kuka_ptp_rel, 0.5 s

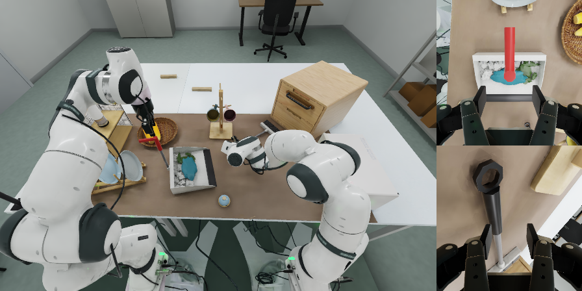R joints 32 20 -3 -119 -96 150 4, 625 -87 50, 77 -13 -62, 61 45 66, 44. L joints 13 -21 -19 -106 -6 85 -105, 429 324 382, 0 0 -100, 98 20 0, 62. Camera -129 9 965, 63 3 -78, 3 -100 -2

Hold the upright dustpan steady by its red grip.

R: PTP_REL {A1 -1.11, A2 -5.07, A3 4.27, A4 2.19, A5 27.48, A6 -8.56, A7 -31.64}
R: GRIP(43.6)
L: PTP_REL {A1 0.02, A2 0.00, A3 -0.03, A4 0.04, A5 0.05, A6 -0.25, A7 -0.10}
L: GRIP(61.6)
